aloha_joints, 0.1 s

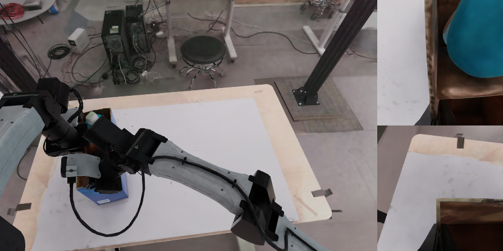R joints 58 151 152 -52 -29 -32, 271 269 158, -12 73 -67, 99 17 1, 3. L joints 0 107 95 -68 -2 -8, 388 314 148, 15 3 -99, 14 -99 -1, 3. Camera 49 38 709, 57 -7 -82, -12 -99 0
[-0.006, 1.876, 1.649, -1.192, -0.031, -0.138, 0.03, 1.008, 2.627, 2.657, -0.908, -0.511, -0.551, 0.03]

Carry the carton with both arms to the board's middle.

[-0.011, 1.878, 1.670, -1.212, -0.024, -0.158, 0.00, 1.004, 2.587, 2.599, -0.890, -0.504, -0.541, 0.00]
